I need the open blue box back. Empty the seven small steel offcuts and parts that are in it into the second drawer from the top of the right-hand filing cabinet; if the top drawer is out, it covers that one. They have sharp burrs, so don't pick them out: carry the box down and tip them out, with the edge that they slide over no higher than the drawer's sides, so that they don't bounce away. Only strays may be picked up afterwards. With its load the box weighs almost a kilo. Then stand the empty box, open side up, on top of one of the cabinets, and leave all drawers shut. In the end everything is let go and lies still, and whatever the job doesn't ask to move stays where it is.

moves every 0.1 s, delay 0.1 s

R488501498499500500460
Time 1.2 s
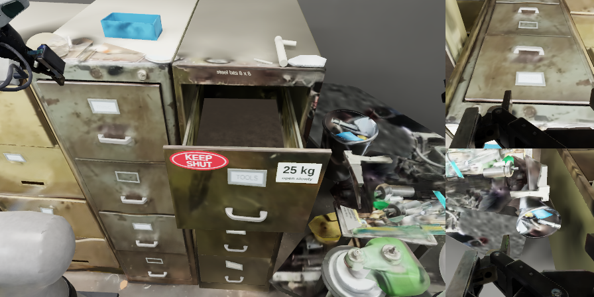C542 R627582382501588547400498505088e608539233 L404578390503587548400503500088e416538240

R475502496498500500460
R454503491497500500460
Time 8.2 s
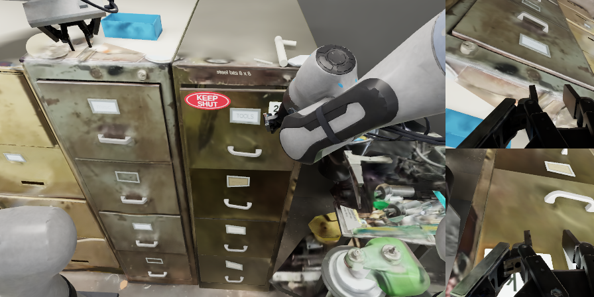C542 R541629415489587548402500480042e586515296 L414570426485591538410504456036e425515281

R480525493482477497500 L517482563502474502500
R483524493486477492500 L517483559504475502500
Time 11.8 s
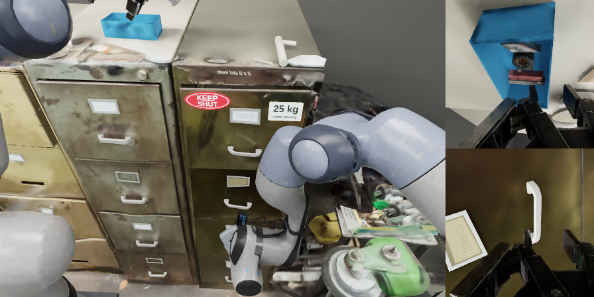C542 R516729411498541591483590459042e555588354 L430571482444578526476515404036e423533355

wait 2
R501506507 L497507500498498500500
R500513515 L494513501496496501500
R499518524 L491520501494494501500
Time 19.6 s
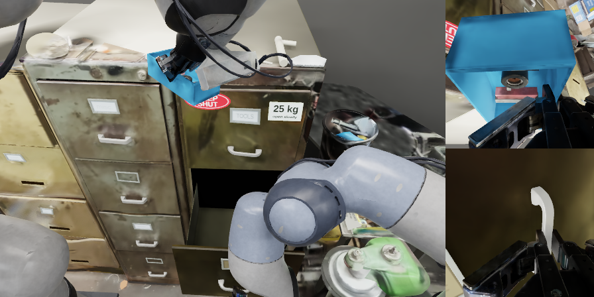C542 R512737348498544590484589457014e538599331 L472579396451576543428492431005e422514282

R502496507503501501490 L528522480502525493496
R503496507503501501490 L528526487500524491496
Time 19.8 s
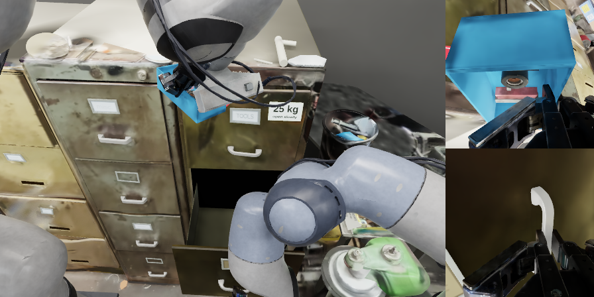C542 R512737348498544590484589457014e538599331 L476586391457577547421493440005e420515276

R502496507503501501490 L527529495499523490496
R502496507503501501490 L527530499497521489496
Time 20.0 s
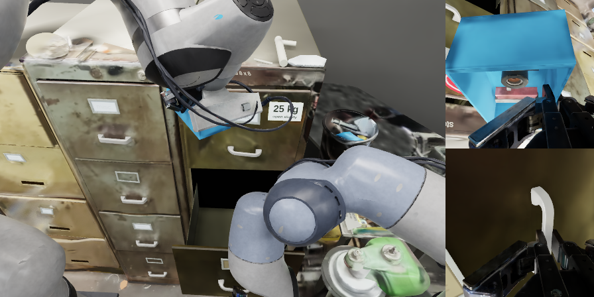C542 R512737348498544590484589457014e538599331 L478594388466581549414495448005e417516274

R502496507503501501490e494495489 L526525501497519489496
R502496507503501501490e494495488 L526518503497516490496
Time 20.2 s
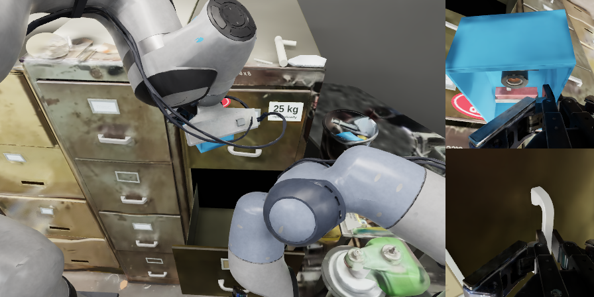C542 R512737348498544590484589457014e538599331 L480603387475584548410498456005e415516274

R502496507503501501490 L524502504500512493496
R503496507 L524489506502509495496
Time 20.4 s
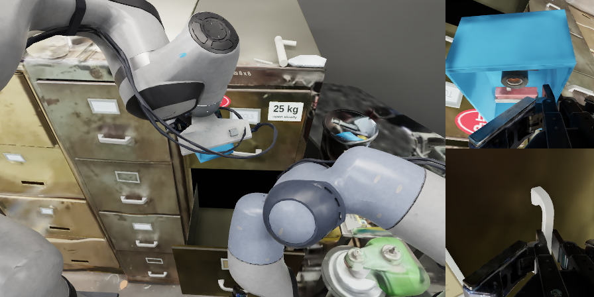C542 R512737348497543590484589457014e537599330 L481610387481587546408500461005e414516275

R502496507 L524479506503506496496
R503496507 L524475507504506497496
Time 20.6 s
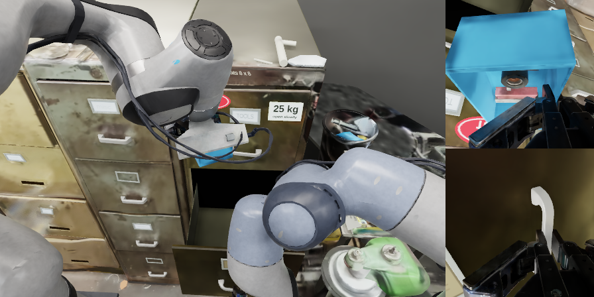C542 R512737348497542590484589458014e537599330 L481612386483587545407501463005e414516275

R503496507 L524475507504505497496
R503496507 L523474507504505497496
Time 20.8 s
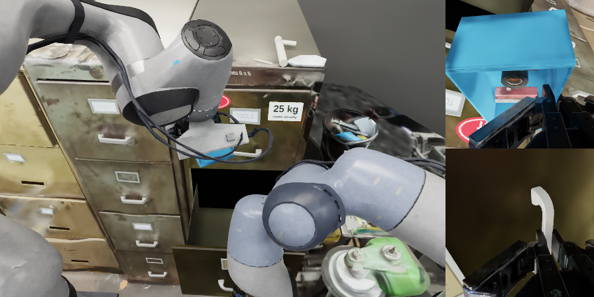C542 R512737348497542591484589458014e537599329 L481612386483587546407501464005e414516275

R503496507 L520477507504504498496
R503496507 L513483505503503499496
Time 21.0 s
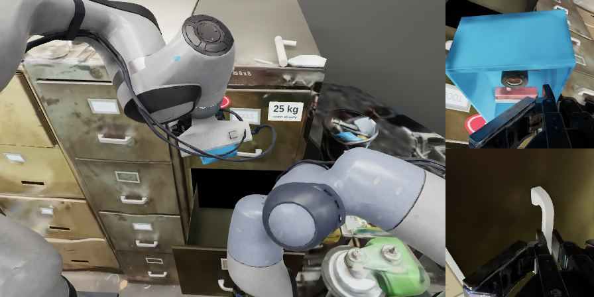C542 R512737348497542591484589458014e537599329 L484609387486587547406503466005e414516275

R503496507 L506491503
R503496507 L500498501
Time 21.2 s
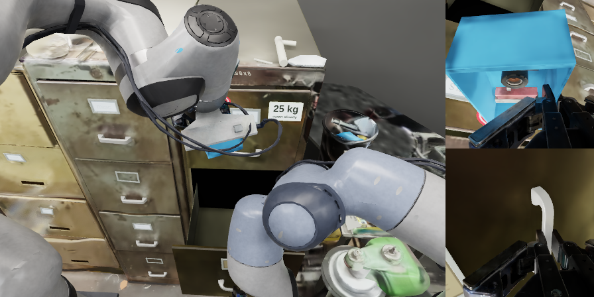C542 R512737348497542591484589458014e537599329 L487605388488586549406505468005e413516275

R503496507 L497502500
R503496507 L496503500
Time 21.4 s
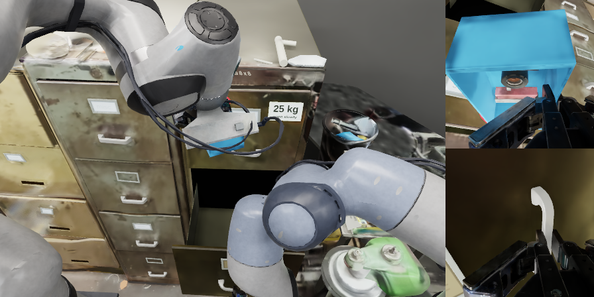C542 R512737348497542591484589458014e537599329 L487605388488586549405505468005e413516275

R503496507 L496503500
R503496507 L497514501497502499496
R503496507 L499524502494505498496
R503496507 L502543503489508494496
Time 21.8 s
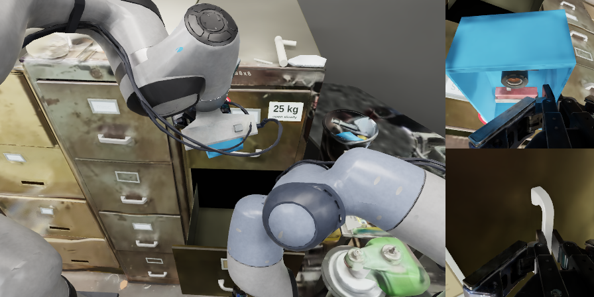C542 R512737348497542591484589458014e537599329 L487606388488587549405504469005e414515276

R503496507 L506558503484510490496
R503496507 L508572501480510488496
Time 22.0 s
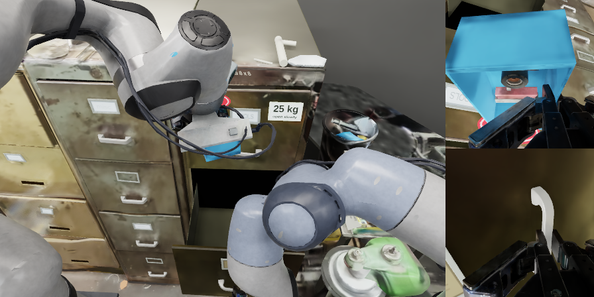C542 R512737348497542591484589458014e537599329 L486611389491589545404505473005e414515279

R503496507 L509579500478509488496
R503496507 L511582499479505489496
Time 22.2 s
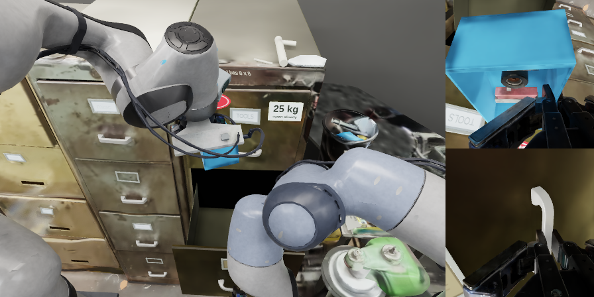C542 R512737348497542591484589458014e537599329 L486621389499593537403507478005e415513285

R503496507 L514582498480503491496
R503496507 L516581497481500492496
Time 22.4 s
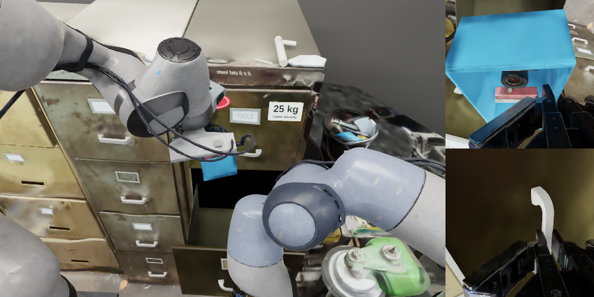C542 R512737348497542591484589458014e537599329 L486633389504596526402509481005e418512295

R503496507 L518580496481498493496
R503496507 L519579497482496494496
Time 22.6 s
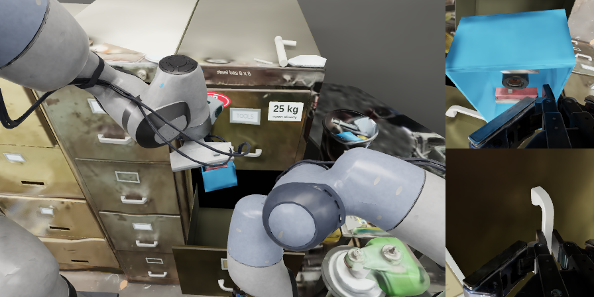C542 R512737348497542591484589458014e537599329 L487646388508598517403511481005e423512306

R503496507 L519579499484494495496
R503496507 L519580498484492496496
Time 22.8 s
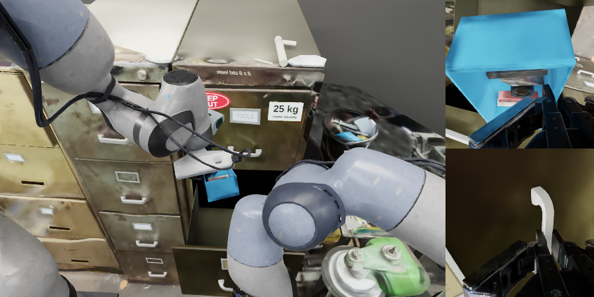C542 R512737348497542591484589458014e537599329 L489657387510599508403511478005e429514317

R503496507 L518581497485492497496
R502496507 L518581495485491497496
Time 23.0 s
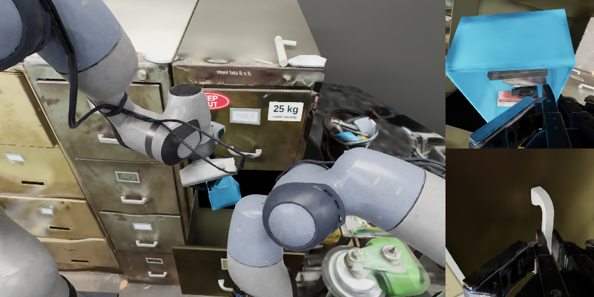C542 R512737348497542591484589458014e537599329 L491668387511599500404511475005e435519327

R503496507 L517581493484490497496
R503496507 L516581490483488496496
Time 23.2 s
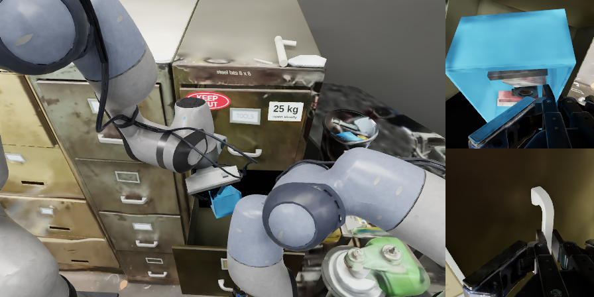C542 R512737348497542591484589458014e537599329 L493680387512599493405509471005e440525338

R503496507 L515581488483487496496
R503496507 L514579484481486494496
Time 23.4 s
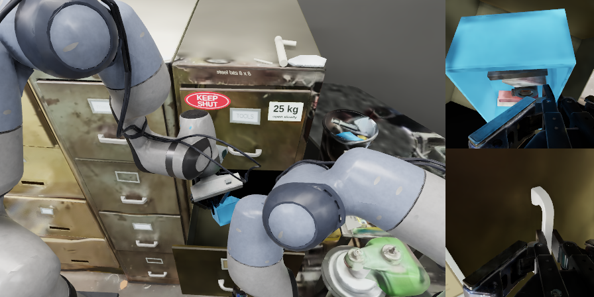C542 R512737348497542591484589458014e537599329 L495691386513598486407508465005e444533348

R503496507 L514578481480485493496
R503496507 L512564478477484490496
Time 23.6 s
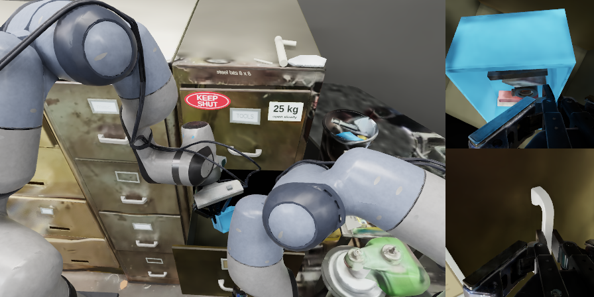C542 R512737348497542591484589458014e537599329 L496703385516596479409506459005e445542357

R503496507 L509550476476483487496
R503496507 L506531475474483485496
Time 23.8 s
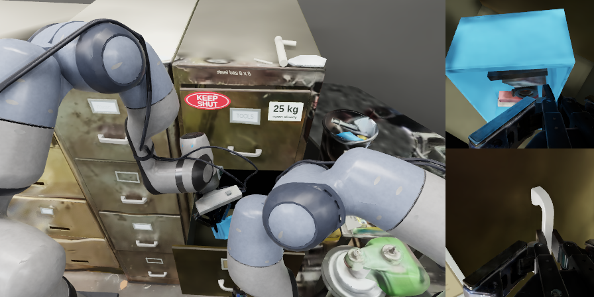C542 R512737348497542591484589458014e537599329 L497713384522593472412506452005e442552365

R503496507 L504515474473483483496
R503496507 L502500476473484481496
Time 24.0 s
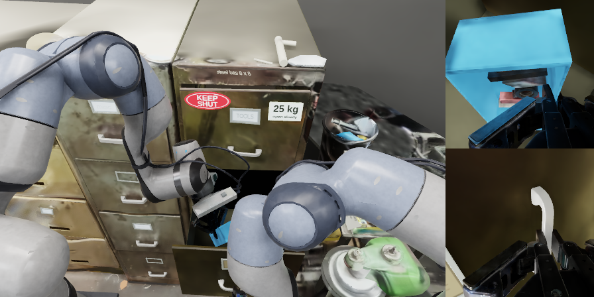C542 R512737348497542591484589458014e537599329 L496720383530588464417506445005e436560372

R503496507 L502491476474484480496
R503496507 L503485477474485478496
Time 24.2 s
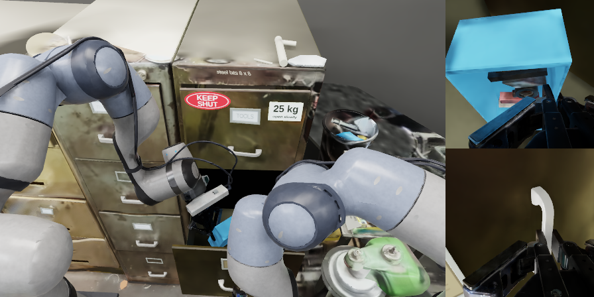C542 R512737348497542591484589458014e537599329 L494722382540581457422506438005e427566376

R503496507 L504481477475485477496
R503496507 L504478478475485475496
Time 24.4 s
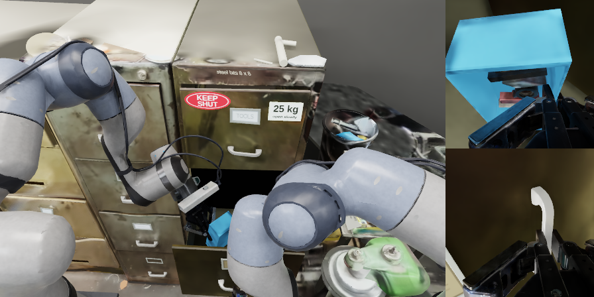C542 R512737348497542591484589458014e537599329 L491721382550573452427506432005e418570379

R502496507 L505476480476485474496
R503496507 L507474482477485474496
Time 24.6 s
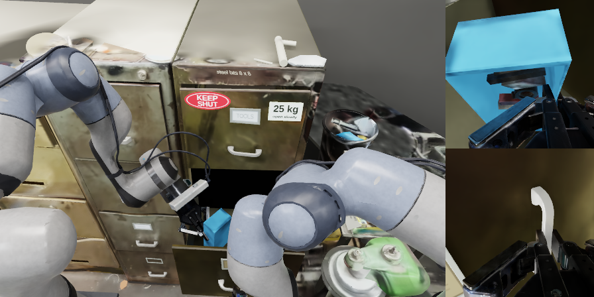C542 R512737348497542591484589458014e537599329 L488720381559563449432506427004e410574380

R503496507 L508472484478485473496
R503496507 L510472486480485473496
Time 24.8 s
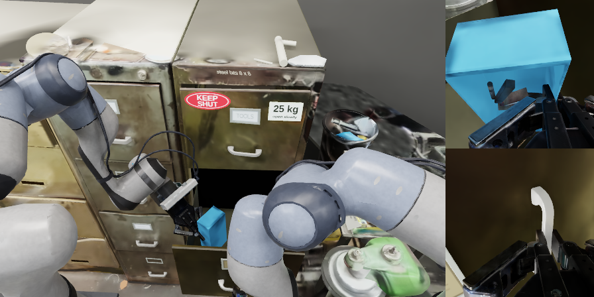C542 R512737348497542591484589458014e537599329 L485719381568552448437505422004e401578380

R503496507 L511472487482485474496
R503496507 L510473488483485474496
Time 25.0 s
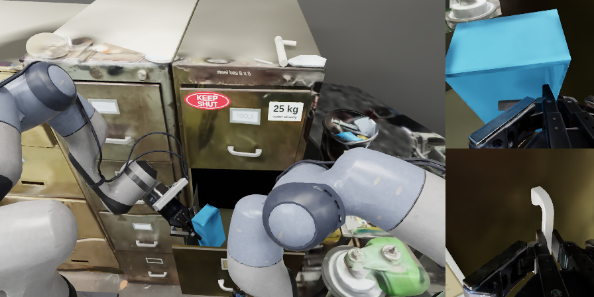C542 R512737348497542591484589458014e537599329 L483717381576541450443506418004e394583379

R503496507 L509474488483486474496
R503496507 L508475489483486474496
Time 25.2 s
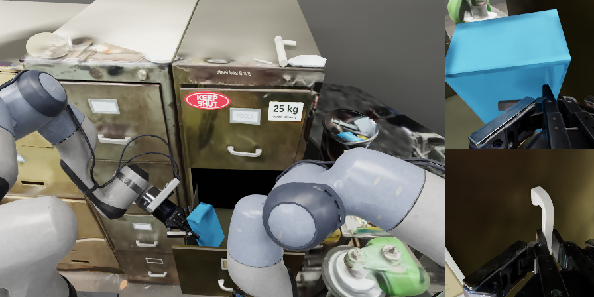C542 R512737348497542591484589458014e537599329 L481716381583530453449506414004e388588377

R503496507 L506477490484485474496
R503496507 L505480490484485474496
